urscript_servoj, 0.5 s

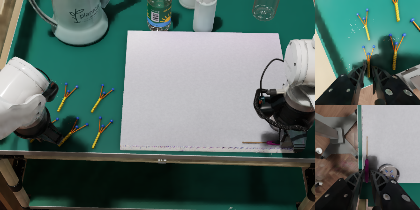R joints -21 -56 11 -58 -10 21 78, 517 -236 30, -1 0 -100, 100 3 -1, 19. L joints 7 -45 22 -76 -91 51 12, 520 289 17, 25 9 -96, -48 -85 -21, 16. Camera 26 14 870, 56 1 -83, 4 -100 1
servoj([-0.3632, -0.9748, 0.1854, -1.0076, -0.1713, 0.3690, 1.3637]) # right
rq_move(199) # right
servoj([0.1289, -0.7801, 0.3829, -1.3278, -1.5884, 0.8983, 0.2111]) # left
rq_move(208) # left

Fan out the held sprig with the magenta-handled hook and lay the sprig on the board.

rq_move(200) # right
servoj([0.1166, -0.7727, 0.3807, -1.3406, -1.5944, 0.9103, 0.2149]) # left
rq_move(255) # left
